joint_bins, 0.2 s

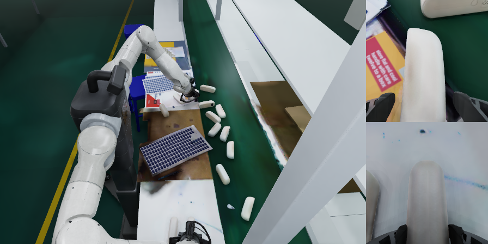R joints -15 3 -15 -92 35 -13 58, 296 -364 33, 11 59 -80, 99 -16 1, 34. L joints 143 27 -99 -102 -156 -21 44, 392 514 29, 34 50 -80, 83 -56 0, 53. Camera 245 -683 995, 5 70 -71, 100 -7 0

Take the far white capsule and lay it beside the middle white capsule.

126 126 126 130 128 126 125 71 134 129 125 133 126 130 124 145
